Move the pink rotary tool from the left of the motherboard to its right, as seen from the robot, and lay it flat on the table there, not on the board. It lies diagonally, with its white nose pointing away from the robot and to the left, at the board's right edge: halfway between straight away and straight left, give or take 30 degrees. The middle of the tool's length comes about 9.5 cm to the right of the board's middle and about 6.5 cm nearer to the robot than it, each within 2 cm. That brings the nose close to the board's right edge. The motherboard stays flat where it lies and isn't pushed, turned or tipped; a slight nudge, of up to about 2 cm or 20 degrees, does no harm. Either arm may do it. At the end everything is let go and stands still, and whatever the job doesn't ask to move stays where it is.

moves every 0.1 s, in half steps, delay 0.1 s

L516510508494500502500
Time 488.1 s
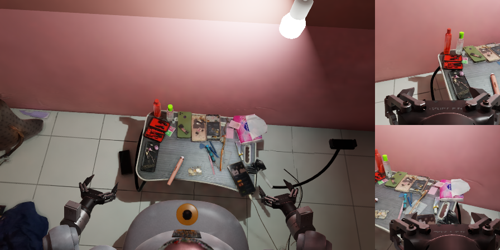C567 R578775304481559579597500524102e566735158 L415775308524557579595502470102e427743164

L533518516489502505500
L557520525483506507500e341442518
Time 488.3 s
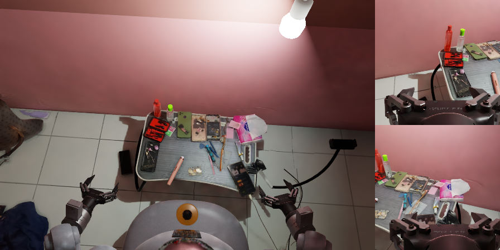C567 R578775304481559579597500524102e566735158 L417777309523560577595502470102e424743165

L566526527479506508500e213360555
L562540505474508509500e228350580
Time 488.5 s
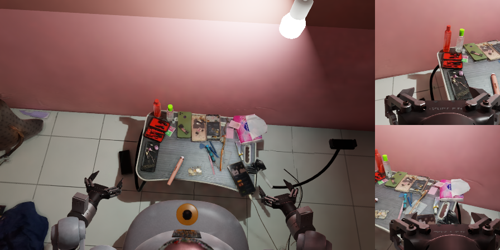C567 R578775304481559579597500524102e566735158 L422777314522563575595502470102e404735169

L569552497468508510488e256362644
L575554498468510513488e301394696
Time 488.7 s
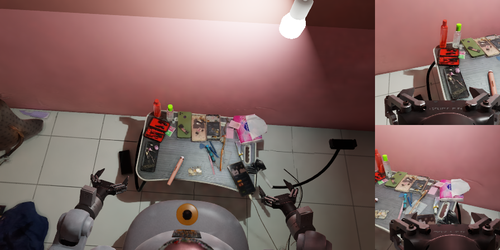C567 R578775304481559579597500524102e566735158 L427781315521570568595501469100e381723181

L571544503470510514491e362434706
L565534508475510513486
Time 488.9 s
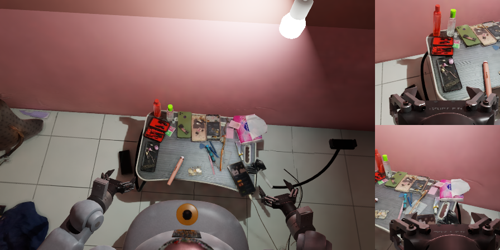C567 R578775304481559579597500524102e566735158 L435786314520578559594501467091e366716200

L564532514476508512488
L560528516480508509491e483508669
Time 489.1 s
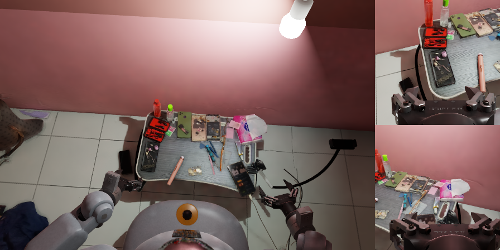C567 R578775304481559579597500524102e566735158 L441789315518583552594501465082e361715216

L563532512476508512485e502512675
L565536512473508514487e517506694
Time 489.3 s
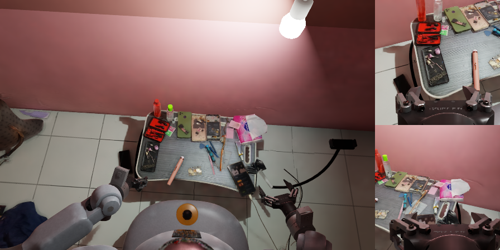C567 R578775304481559579597500524102e566735158 L446792315518587546593501463077e361717230

L568538513472508515490e534514687
L571542513470508516485e552520687
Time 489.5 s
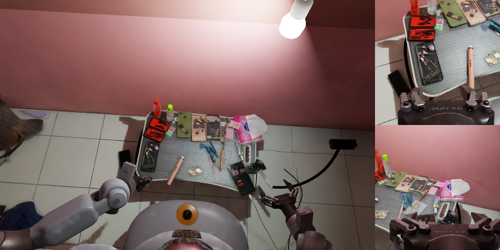C567 R578775304481559579597500524102e566735158 L452795315516591538593499462068e363719244

L572542515471510518487e567520678
L562534518477508516491
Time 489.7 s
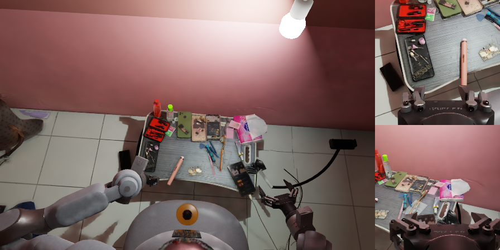C567 R578775304481559579597500524102e566735158 L460799315512596527591500459058e369722260

L551534513479504512485
L546536506480504509487e560504588
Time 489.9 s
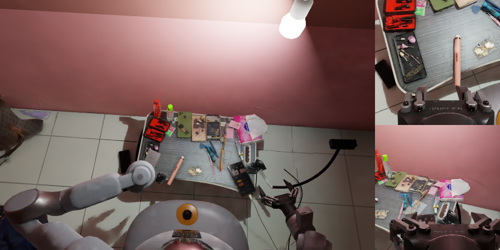C567 R578775304481559579597500524102e566735158 L465803316509598519591500458053e376724272

L540532508483504507490e553490578
L529526509487502506500
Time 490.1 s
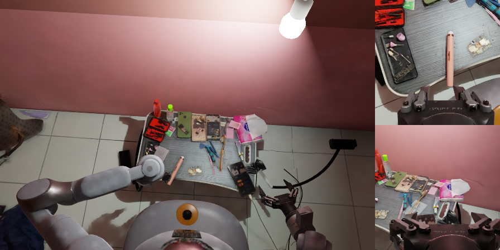C567 R578775304481559579597500524102e566735158 L470806316507599512590499456044e381724279

L520524508490502507500
L513522505492502506500e529480544
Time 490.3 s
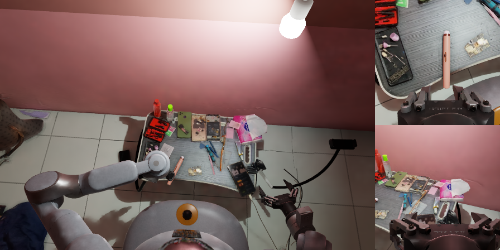C567 R578775304481559579597500524102e566735158 L472808316505600508590499456043e385723284

L511518505493500505500e523468543
L505514507493500505500
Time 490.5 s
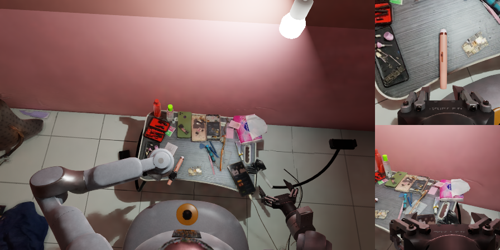C567 R578775304481559579597500524102e566735158 L474810317504600506590499456043e387722287

L507512503495502503500
L505510504497502502500e514472527
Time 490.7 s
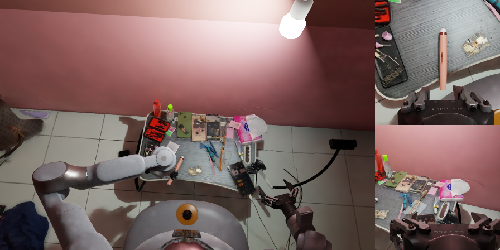C567 R578775304481559579597500524102e566735158 L475811317503600504589499455043e389720290

L506510501497500502500e515462531
L502508506497500502500
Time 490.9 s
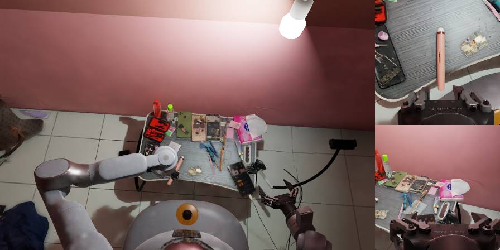C567 R578775304481559579597500524102e566735158 L475812317502600502589499455043e390718292

L504510502497502502500
L502506503e513480518
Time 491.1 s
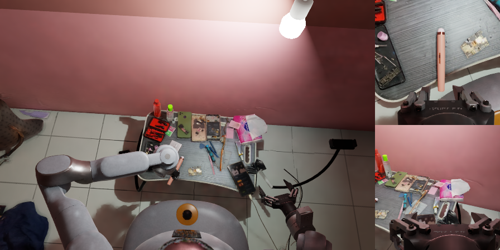C567 R578775304481559579597500524102e566735158 L476813317502600501589499455043e392716294

Le508480514
L496500505
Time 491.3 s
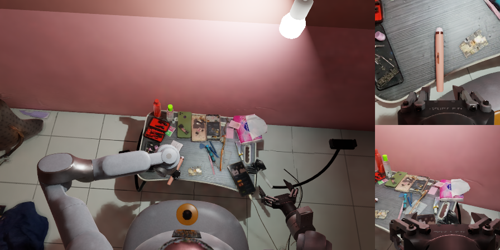C567 R578775304481559579597500524102e566735158 L476813317502600501589499455043e392715295

hold
hold
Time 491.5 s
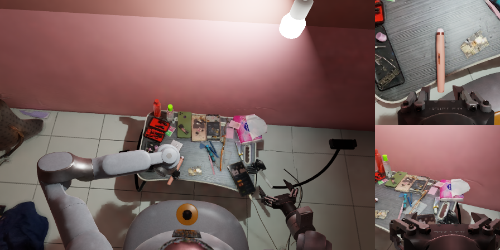C567 R578775304481559579597500524102e566735158 L476813317501600501589499454043e393714296

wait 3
L509512516
L516524533
L519536538498498501500e538490529
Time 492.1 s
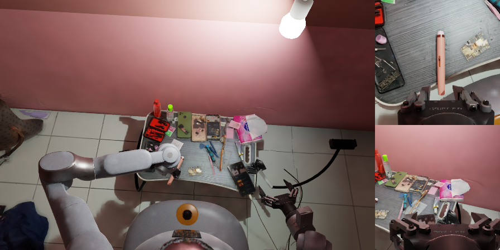C567 R578775304481559579597500524102e566735158 L478815320501600501589499454043e395714297

L515540536e538482532
L507534534
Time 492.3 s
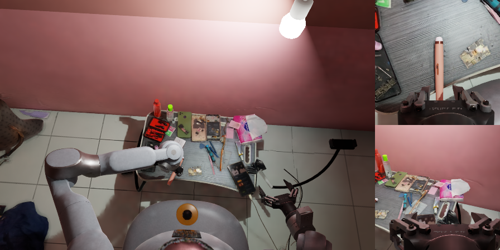C567 R578775304481559579597500524102e566735158 L480819323502600500589499455043e399714300

L503530525
L504528512e522484517
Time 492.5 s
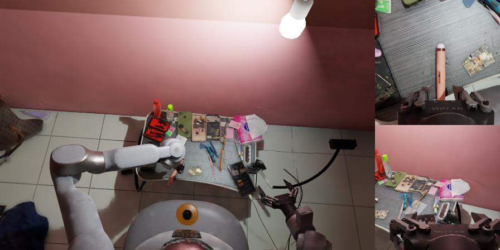C567 R578775304481559579597500524102e566735158 L481822327501600501589500455043e401713302

L502526503e521474519
L496518508
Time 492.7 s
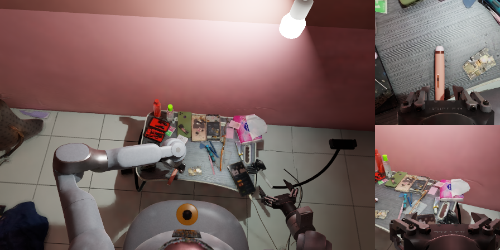C567 R578775304481559579597500524102e566735158 L482824327502600500589499455043e403712303

L499514508
L500514503e515478514
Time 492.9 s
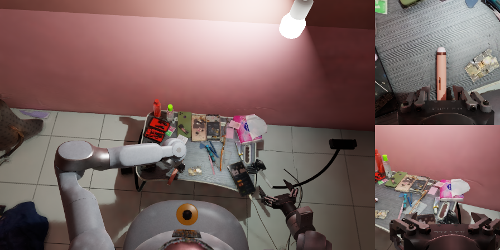C567 R578775304481559579597500524102e566735158 L481826328501600501589500455043e405710305

L500514497e517470517
L495512503
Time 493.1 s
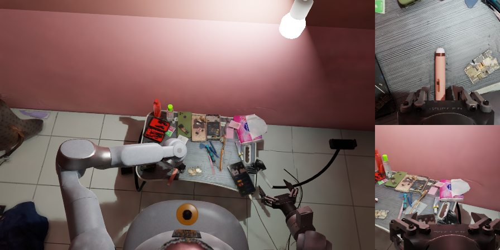C567 R578775304481559579597500524102e566735158 L482827328501600500589499455043e406708306

L497512502
L498510501
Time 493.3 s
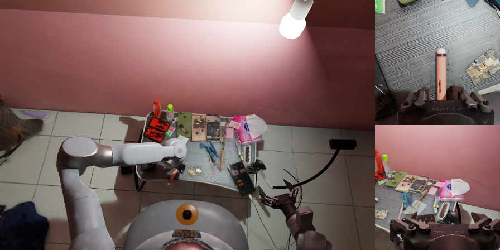C567 R578775304481559579597500524102e566735158 L481828328501600501589500455043e407708307

L500506497499500498460e511480509
L500504497499500498460e510478510
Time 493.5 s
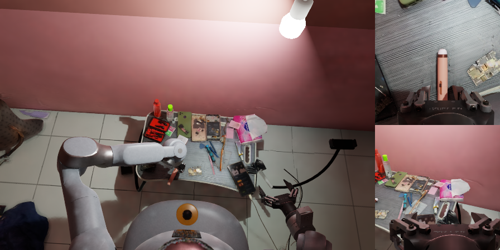C567 R578775304481559579597500524102e566735158 L482829328502600500590498455032e408706307

L496500501501500502468
L499500498500500500483
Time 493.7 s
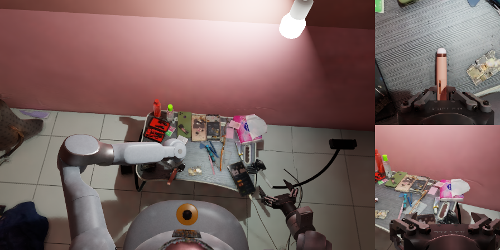C567 R578775304481559579597500524102e566735158 L481829328501600501590499456018e409705308

L500500497500500500483
L500500497500500500483
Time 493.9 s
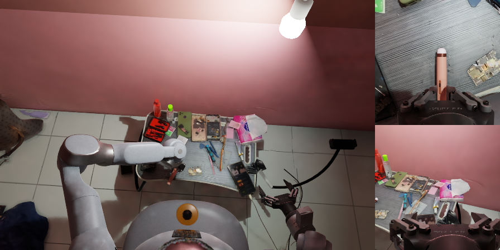C567 R578775304481559579597500524102e566735158 L481829328501600501589499455018e409705308

hold
hold
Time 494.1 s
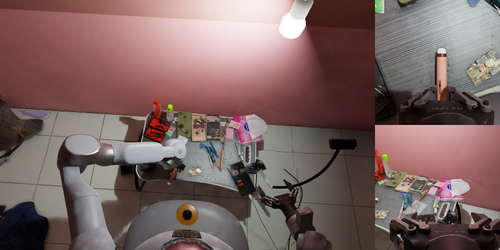C567 R578775304481559579597500524102e566735158 L482829328501600501589499455018e409705308

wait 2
L504482499
L510464497
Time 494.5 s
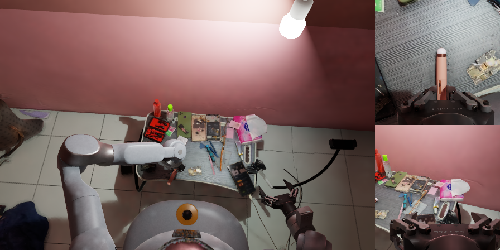C567 R578775304481559579597500524102e566735158 L481828327501600500590499456018e409704308

L531456495500490500490
L547458491502480499490e528478515
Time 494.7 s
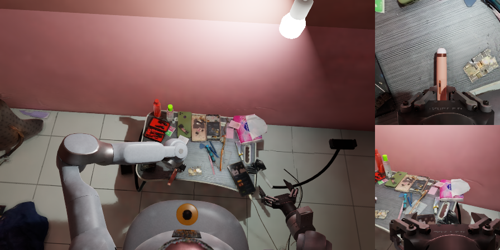C567 R578775304481559579597500524102e566735158 L483824327500600500591500459018e410703309

L557470487502474499490e532496514
L548480488500470500490
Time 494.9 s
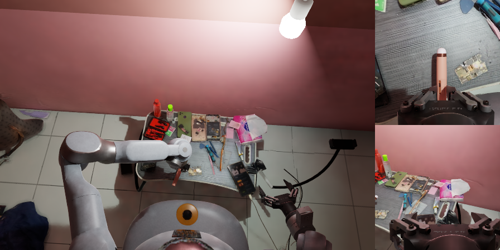C567 R578775304481559579597500524102e566735158 L489821325501600501595500468018e412702310

L547490486499466498490
L548494485500466500490e517554493
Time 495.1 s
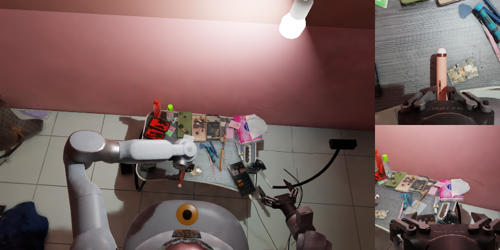C567 R578775304481559579597500524102e566735158 L493820324501600501598499480018e415704310

L550496484500466500490e516568488
L555500481499464496490
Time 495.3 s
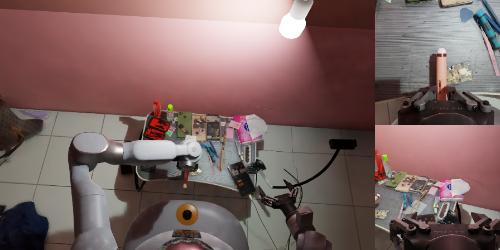C567 R578775304481559579597500524102e566735158 L497819323500600501600500492018e416709310

L552500483500464497490
L547500484500464500490e529556489
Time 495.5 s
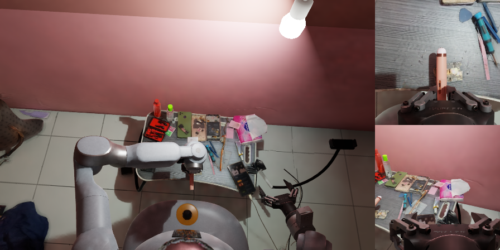C567 R578775304481559579597500524102e566735158 L501819321501600502600499503018e418713309

L550502484499466498490e530564484
L552504480498464497490
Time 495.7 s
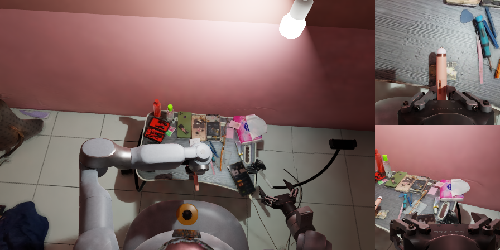C567 R578775304481559579597500524102e566735158 L507819320500600502598499519018e422719308

L550504484499464498490
L550504484499466498490
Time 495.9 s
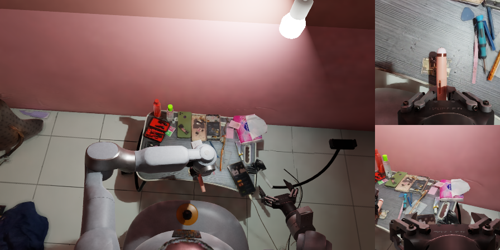C567 R578775304481559579597500524102e566735158 L512819318500600502595499531018e425723307

L547508484500466500490e539548482
L547508484500464500490e539550479
